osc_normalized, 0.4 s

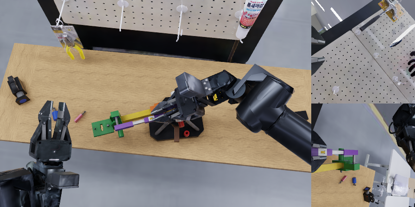R 410 15 364, -27 78 -56, 94 33 0, 13. L 365 253 477, 94 -1 33, 20 -77 -60, 23. Camera 136 -7 1164, 36 4 -93, 11 -99 0

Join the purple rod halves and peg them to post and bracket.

[0.027, 0.009, 0.004, 0.000, 0.000, 0.000, 1.00, 0.000, 0.000, 0.000, 0.000, 0.000, 0.000, 0.55]
